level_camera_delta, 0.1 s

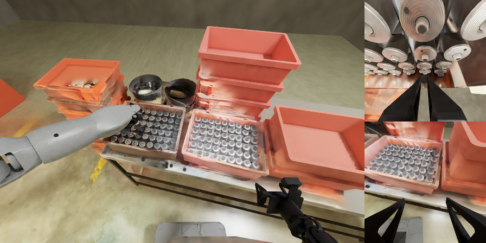R 336 576 124, 2 60 80, 100 -1 -2, 89. L -330 631 420, -56 82 11, -19 0 -98, 14. Base. Camera 743, 0 80 60, 100 0 0

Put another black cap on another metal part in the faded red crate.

R500500500500500500500 L498506496498501500494 B500500500
